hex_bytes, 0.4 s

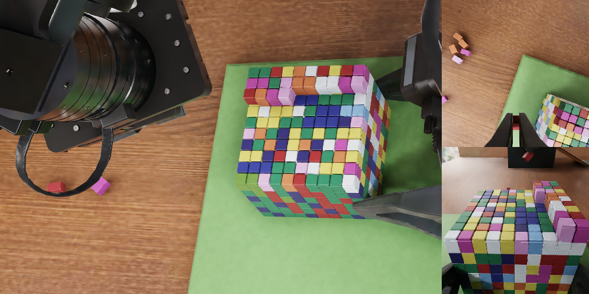R -151 670 336, -98 14 17, 17 0 99, 81. L -272 592 371, -3 90 43, 98 -5 18, 6. Camera 698, -33 83 44, 93 37 0

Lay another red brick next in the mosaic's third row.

8008008008008008002C67998CD779719B2492FF6D
